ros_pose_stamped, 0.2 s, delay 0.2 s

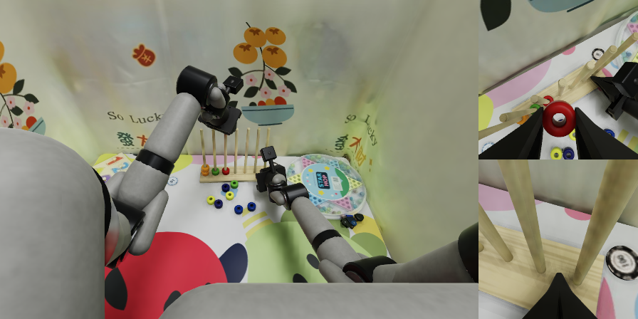R 631 -25 25, 79 30 -53, 35 -94 0, 0. L 614 85 245, 52 -28 -81, -50 -87 -2, 27. Base. Camera 67 60 667, 70 0 -71, 0 -100 1
right_pose: {position: {x: 0.6310, y: -0.0249, z: 0.0251}, orientation: {x: -0.861, y: -0.156, z: -0.476, w: 0.086}}
right_gripper: {position: 0.0000}
left_pose: {position: {x: 0.6144, y: 0.0850, z: 0.2448}, orientation: {x: 0.918, y: -0.248, z: 0.301, w: 0.071}}
left_gripper: {position: 0.0267}
base: {forward: 0.0000, left: 0.0000, turn_left: 0.000}

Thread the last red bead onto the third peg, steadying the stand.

right_pose: {position: {x: 0.6308, y: -0.0244, z: 0.0244}, orientation: {x: -0.859, y: -0.157, z: -0.480, w: 0.087}}
left_pose: {position: {x: 0.6302, y: 0.0833, z: 0.2472}, orientation: {x: 0.918, y: -0.252, z: 0.293, w: 0.083}}
left_gripper: {position: 0.0217}
